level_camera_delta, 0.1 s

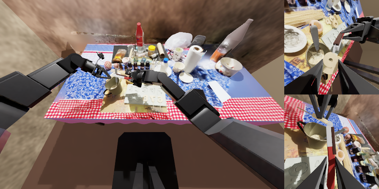R -84 414 362, -75 51 41, 20 -40 89, 21. L -216 386 353, 70 72 -1, 57 -57 -59, 37. Base. Camera 546, 0 87 50, 100 0 0

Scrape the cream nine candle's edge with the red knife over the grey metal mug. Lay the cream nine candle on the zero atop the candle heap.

R508502496496497499479 L500500500500500500463 B500500500
